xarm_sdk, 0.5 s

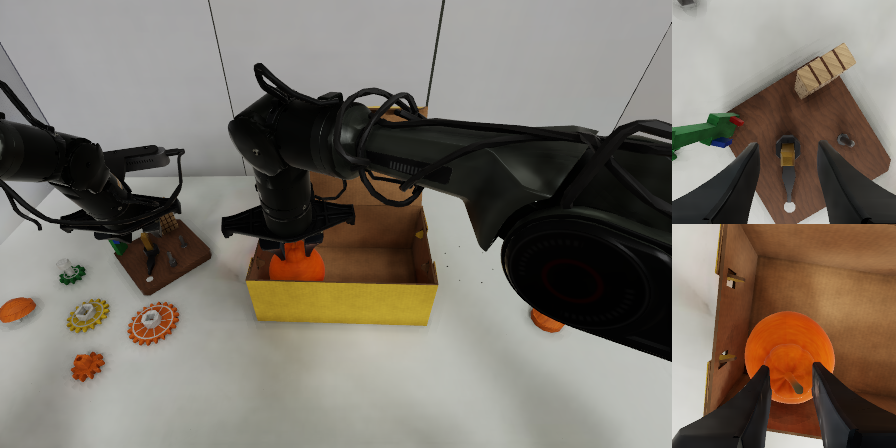R 367 47 118, 26 3 -97, 12 -99 0, 28. L 454 317 71, 40 10 -91, 23 -97 0, 41. Camera 15 -16 491, 73 1 -68, -1 -100 -2
right.set_servo_cartesian([367.1, 47.2, 118.0, -179.9, -15.0, 6.8])
right.set_gripper_position(241)
left.set_servo_cartesian([453.8, 316.6, 70.7, 180.0, -24.1, 13.5])
left.set_gripper_position(350)

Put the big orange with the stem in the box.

right.set_servo_cartesian([366.0, 57.7, 82.1, -180.1, -13.9, 6.8])
right.set_gripper_position(0)
left.set_servo_cartesian([453.7, 316.6, 70.5, 180.0, -24.0, 13.5])
left.set_gripper_position(356)
